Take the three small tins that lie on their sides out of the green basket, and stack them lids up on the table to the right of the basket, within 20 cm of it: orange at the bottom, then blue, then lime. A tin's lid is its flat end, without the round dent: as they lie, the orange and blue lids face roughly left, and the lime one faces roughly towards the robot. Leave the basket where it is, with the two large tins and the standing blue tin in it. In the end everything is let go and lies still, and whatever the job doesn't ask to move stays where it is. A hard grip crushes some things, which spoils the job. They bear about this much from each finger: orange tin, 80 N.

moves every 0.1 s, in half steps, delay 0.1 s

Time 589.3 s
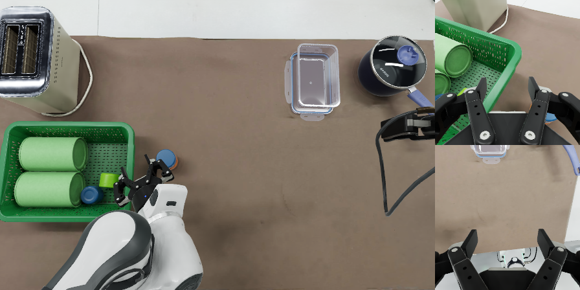C581 R588618271510599502599490495087e601583158 L452679266456560567587509548062e413582143

L496496498495504503500
L500498500495504503500
L498498501495504503500
L499496503
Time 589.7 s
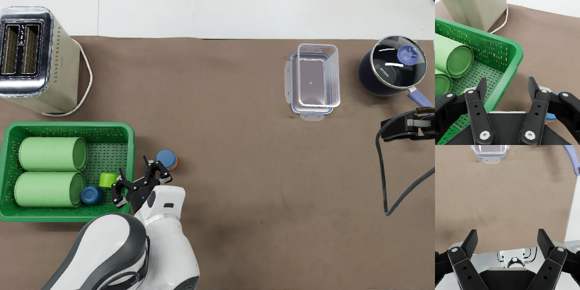C581 R588618271510599502599490495087e601583158 L451679266457560567588510547062e413582141

L499496503
L501496502
L503496501
L504498499
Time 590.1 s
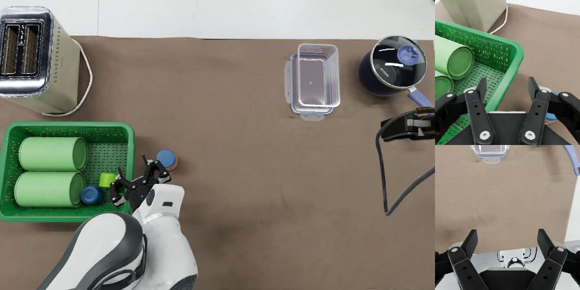C581 R588618271510599502599490495087e601583158 L451679266457561567588511546062e413582141

hold
hold
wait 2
L496500501497502499500
L490502499493504497500
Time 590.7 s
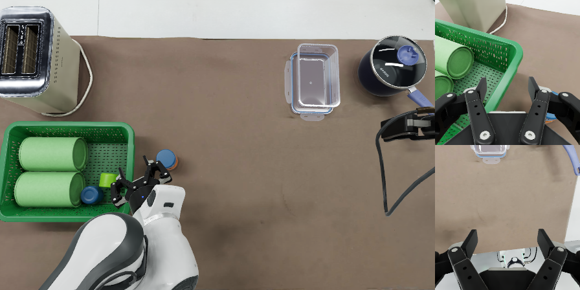C581 R588618271510599502599490495087e601583158 L451678266457561567588511546062e413582141

L477504494484512494500
L463506491479518490500
L446506483472524487500
L436506475469528485500
